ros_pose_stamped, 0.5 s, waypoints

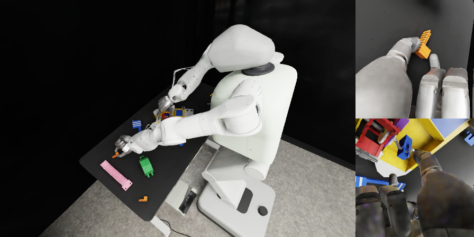R 464 56 107, 1 2 -100, -86 -51 -2, 47, tips -51 -68 199, -49 -126 200, -24 -79 96, -4 -83 91, 16 -88 80. L 594 420 18, 38 79 -49, 91 -42 3, 29, tips -44 76 197, -44 113 197, -25 76 100, -5 79 94, 14 82 85. Camera -22 656 935, 36 -57 -74, -84 -54 0
right_pose: {position: {x: 0.4638, y: 0.0563, z: 0.1070}, orientation: {x: -0.869, y: 0.494, z: -0.002, w: 0.010}}
right_gripper: {position: 0.0470}
right_thumb: {thumb_x: -0.0510, thumb_y: -0.0682, thumb_z: 0.1994}
right_index: {index_x: -0.0485, index_y: -0.1263, index_z: 0.2002}
right_middle: {middle_x: -0.0239, middle_y: -0.0786, middle_z: 0.0961}
right_ring: {ring_x: -0.0043, ring_y: -0.0827, ring_z: 0.0905}
right_little: {little_x: 0.0164, little_y: -0.0881, little_z: 0.0797}
left_pose: {position: {x: 0.5944, y: 0.4196, z: 0.0175}, orientation: {x: -0.722, y: -0.470, z: -0.434, w: 0.263}}
left_gripper: {position: 0.0285}
left_thumb: {thumb_x: -0.0442, thumb_y: 0.0759, thumb_z: 0.1968}
left_index: {index_x: -0.0439, index_y: 0.1131, index_z: 0.1968}
left_middle: {middle_x: -0.0249, middle_y: 0.0765, middle_z: 0.0995}
left_ring: {ring_x: -0.0047, ring_y: 0.0787, ring_z: 0.0942}
left_little: {little_x: 0.0141, little_y: 0.0825, little_z: 0.0846}

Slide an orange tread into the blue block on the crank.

right_gripper: {position: 0.0503}
right_thumb: {thumb_x: -0.0508, thumb_y: -0.0687, thumb_z: 0.1994}
right_index: {index_x: -0.0483, index_y: -0.1257, index_z: 0.2001}
right_ring: {ring_x: -0.0043, ring_y: -0.0825, ring_z: 0.0907}
right_little: {little_x: 0.0163, little_y: -0.0882, little_z: 0.0796}
left_pose: {position: {x: 0.5942, y: 0.4197, z: 0.0144}, orientation: {x: -0.725, y: -0.469, z: -0.430, w: 0.264}}
left_gripper: {position: 0.0208}
left_thumb: {thumb_x: -0.0427, thumb_y: 0.0789, thumb_z: 0.1955}
left_index: {index_x: -0.0427, index_y: 0.1090, index_z: 0.1955}
left_ring: {ring_x: -0.0048, ring_y: 0.0787, ring_z: 0.0941}
